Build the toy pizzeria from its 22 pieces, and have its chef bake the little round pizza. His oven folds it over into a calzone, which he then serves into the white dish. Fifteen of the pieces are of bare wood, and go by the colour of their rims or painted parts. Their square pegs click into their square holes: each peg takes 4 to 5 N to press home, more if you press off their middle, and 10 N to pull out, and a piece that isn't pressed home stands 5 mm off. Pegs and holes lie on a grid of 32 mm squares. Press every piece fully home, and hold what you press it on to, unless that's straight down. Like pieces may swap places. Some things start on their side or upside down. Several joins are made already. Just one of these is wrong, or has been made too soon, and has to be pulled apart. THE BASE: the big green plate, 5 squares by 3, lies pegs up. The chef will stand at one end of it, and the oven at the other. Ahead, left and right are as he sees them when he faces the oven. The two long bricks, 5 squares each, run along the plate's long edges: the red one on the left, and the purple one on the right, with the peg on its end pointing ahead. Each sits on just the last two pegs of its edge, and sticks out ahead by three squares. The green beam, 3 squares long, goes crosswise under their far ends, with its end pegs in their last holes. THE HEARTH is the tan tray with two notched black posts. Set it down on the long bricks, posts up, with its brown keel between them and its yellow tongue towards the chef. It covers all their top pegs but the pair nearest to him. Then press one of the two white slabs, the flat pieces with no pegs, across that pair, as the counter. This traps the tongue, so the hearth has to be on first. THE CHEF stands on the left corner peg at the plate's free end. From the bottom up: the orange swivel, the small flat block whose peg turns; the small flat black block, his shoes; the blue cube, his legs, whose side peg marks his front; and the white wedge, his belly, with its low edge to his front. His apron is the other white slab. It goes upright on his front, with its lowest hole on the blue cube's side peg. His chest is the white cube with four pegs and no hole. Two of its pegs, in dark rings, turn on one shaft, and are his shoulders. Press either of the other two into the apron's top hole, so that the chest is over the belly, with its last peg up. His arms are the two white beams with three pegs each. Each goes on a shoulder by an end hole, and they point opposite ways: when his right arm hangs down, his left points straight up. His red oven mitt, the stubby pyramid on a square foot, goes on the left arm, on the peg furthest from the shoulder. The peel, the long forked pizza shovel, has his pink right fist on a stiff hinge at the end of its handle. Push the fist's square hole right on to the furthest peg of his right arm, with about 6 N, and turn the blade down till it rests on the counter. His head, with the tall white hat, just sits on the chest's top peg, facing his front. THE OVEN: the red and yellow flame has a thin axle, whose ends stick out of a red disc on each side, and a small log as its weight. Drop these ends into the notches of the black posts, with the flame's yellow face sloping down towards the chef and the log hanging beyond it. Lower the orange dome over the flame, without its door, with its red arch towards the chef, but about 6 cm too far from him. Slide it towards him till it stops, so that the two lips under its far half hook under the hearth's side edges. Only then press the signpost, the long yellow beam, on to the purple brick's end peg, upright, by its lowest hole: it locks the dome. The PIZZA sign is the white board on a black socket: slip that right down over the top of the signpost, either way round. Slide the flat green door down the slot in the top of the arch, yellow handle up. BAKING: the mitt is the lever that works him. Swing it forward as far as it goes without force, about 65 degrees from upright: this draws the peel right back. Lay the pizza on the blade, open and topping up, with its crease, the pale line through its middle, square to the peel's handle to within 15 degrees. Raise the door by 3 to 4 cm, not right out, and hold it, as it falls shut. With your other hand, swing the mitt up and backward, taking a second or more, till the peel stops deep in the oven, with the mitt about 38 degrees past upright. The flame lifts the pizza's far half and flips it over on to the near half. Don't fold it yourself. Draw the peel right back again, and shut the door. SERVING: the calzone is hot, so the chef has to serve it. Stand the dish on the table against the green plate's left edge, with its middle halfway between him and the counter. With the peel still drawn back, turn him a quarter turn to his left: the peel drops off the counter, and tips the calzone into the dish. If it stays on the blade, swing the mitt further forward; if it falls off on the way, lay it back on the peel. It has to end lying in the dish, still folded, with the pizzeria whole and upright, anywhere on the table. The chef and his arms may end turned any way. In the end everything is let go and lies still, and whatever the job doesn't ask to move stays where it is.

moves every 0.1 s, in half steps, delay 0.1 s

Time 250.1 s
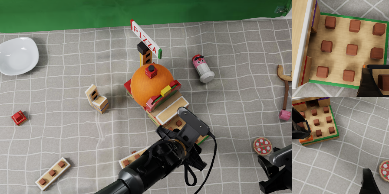C568 R567695293471572563591500542036 L526721307534586537573500432031

R502498506 L496506496498500504490
R502498504 L498502496498500502490
R502498506 L498504496
R502498506 L498504496
R502498506 L498504496
R504498506 L498504496
R504496506 L498504496
R502498506 L498504496
R502498504 L498504496
R502498506 L498502498
R502498506 L498502498
R502496506
R504496506
R504498506
R502498506
R502498504 L500506500
R502496504 L500510502502500500490
R502498506 L498522500500500502490
R502498506 L494536496498500504490
R502498506 L492540493496500506490
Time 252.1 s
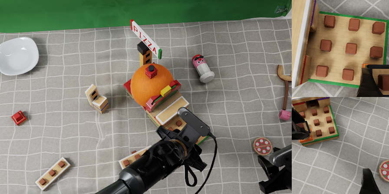C568 R567695293471572563591500542036 L526722307533587536573501431031

R502498506 L491538491496498506490
R502496506 L489538491493498508490
R504498506 L487544489493498508490
R504498506 L485544487491500509490
R504498506 L483550485491500509490
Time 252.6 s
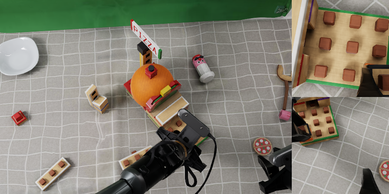C568 R567695293471572563591500542036 L526724307533587536573501431031

R502498504 L483548485491500509490
R502498504 L483548487491500509490
R502498506 L483548487491500509490
R502498506 L483548487491500509490
R502498504 L489532491496500506490
R502498504 L494514496498500502490
R502498506 L498502500500500500490
R502498506 L502490502502500496490
R504496506 L502488502
R504496506 L500486502
R502498504 L500490502
R502498504 L502496502
R502498506 L500494502
R502498506 L502494502
R502498504 L502494502
R502498506 L502494502
R504498506 L502494502
R504498506 L502494502
R502498506 L500494502
R502498504 L500494502
R502498506 L502496502
R504498506 L500496502
R502498506 L502494502
R502498506 L502496502
R502498506 L500496502
R504498506 L500494502502500498514
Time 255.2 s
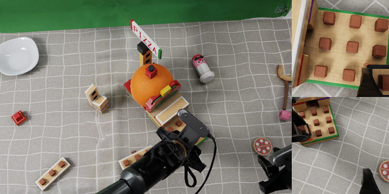C568 R567695293471572563591500542036 L526724306533587536573501431031

R504498506 L502496502502500498514
R502498504 L502494502502500498509
R502498504 L502492502
R502498504 L504492502
R502498504 L504492504
R502498504 L496472496
R502498504 L489454487
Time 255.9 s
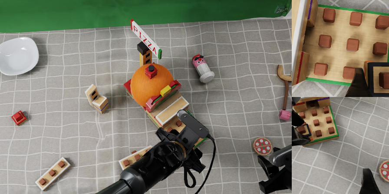C568 R567695293471571564591500542036 L525724306533587536573501431043

R502498504 L463446489502498498500
R502498504 L440448496500496502500
R504498504 L446464500
R504498504 L435474507
R502498504 L425478509498496504500
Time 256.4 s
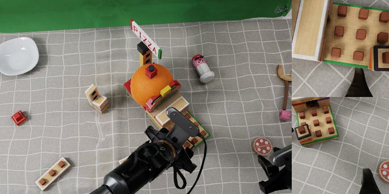C568 R567695293471571564591500542036 L518716305533587537574501432043

R502498504 L415478510498496504500
R502498504 L439482508
R502498504 L439484510498496502500
R502498504 L433484513
R502498504 L419482516498496504500
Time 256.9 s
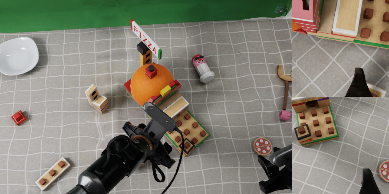C568 R567695293471571564591500541036 L503712307530588536575501434043

L439484512
L441486512
L433486515498498500500
L418484520498496500500
L441486514
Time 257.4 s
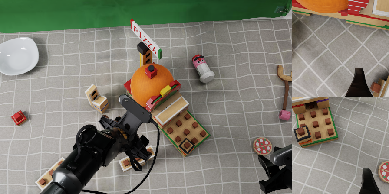C568 R567695293471571564591500541036 L488710311528589536577501436043

L445488518498498500531
L438488526498500500531
L425486535500498498516
L448484528
L452484531
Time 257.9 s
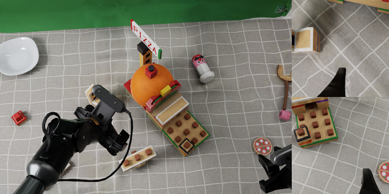C568 R567694294471571564591500541036 L474709316528589536578501438074

L445484536502500496500
L435486543504500496500
L451490533
L461496533
L469498534502500498500
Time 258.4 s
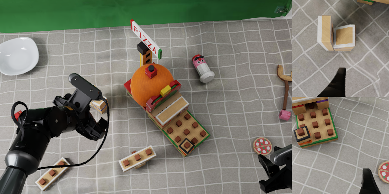C568 R567694294471571564591500541036 L464707323529588538579501438074

L471500536
L472500532
L478498528502500496500
L484498521
L493502516
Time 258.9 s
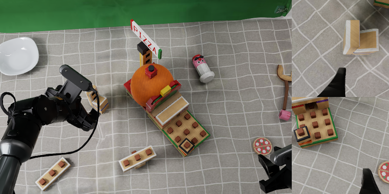C568 R567694294471571564591500541036 L459708329530587539579500439074

L497506514
L499508514
L501508516
L501506520
L499502520
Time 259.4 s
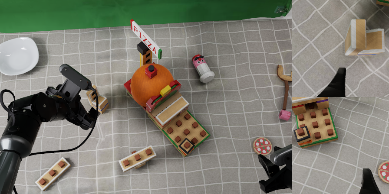C568 R567694294471571564591500541036 L459711330531588537578499438074

L497498516
L497494514
L497492512
L497492512
L497492512
L497492512
L497492512
L497494512
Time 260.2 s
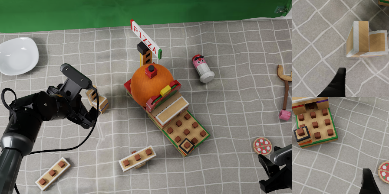C568 R567694294471571564591500541036 L459711331531587538578499438074

L497494510
L498496506
L500498504
L500498504
L500498504
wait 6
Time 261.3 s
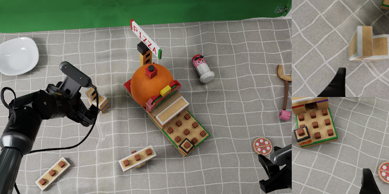C568 R567694294471571564591500541036 L459711332531587539579500438074

hold
L505516508
L511532515
L514544521
L518548521
L522548522
L522546522
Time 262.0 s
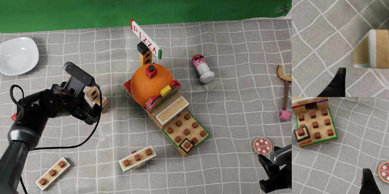C568 R567694294471571564591500541036 L461719336530587539580499440074

L522544522
L523542520
L517528513
L513516509
L510508507
